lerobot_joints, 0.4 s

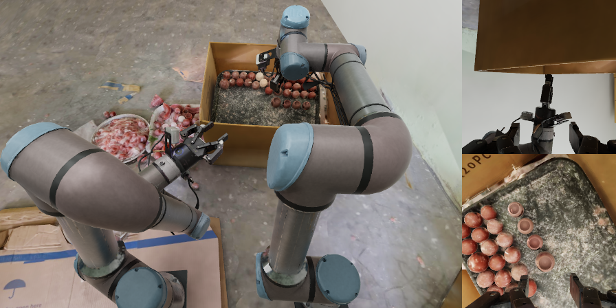R joints 82 -71 86 -114 -90 -58, 671 -206 363, 18 -2 -98, -76 63 -15, 52. L joints 56 -75 149 -254 -106 1, 426 34 432, 64 -77 -1, 77 64 0, 61. Camera -80 14 1112, 52 -2 -85, -6 -100 -2
{"right_j1.pos": 82.1, "right_j2.pos": -71.4, "right_j3.pos": 85.8, "right_j4.pos": -114.0, "right_j5.pos": -89.9, "right_j6.pos": -57.8, "right_grip.pos": 59, "left_j1.pos": 55.8, "left_j2.pos": -74.9, "left_j3.pos": 149.3, "left_j4.pos": -253.6, "left_j5.pos": -105.7, "left_j6.pos": 0.7, "left_grip.pos": 70}

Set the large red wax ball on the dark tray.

{"done": true}
